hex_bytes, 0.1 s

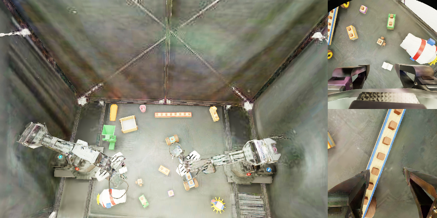R 145 1153 216, -3 96 27, 70 -17 70, 50. L -207 1016 150, 29 95 -10, -73 15 -67, 51. Camera 1244, 1 90 44, 100 -2 0

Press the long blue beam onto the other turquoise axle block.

8178068107F981E8DA07C800800800800800800000
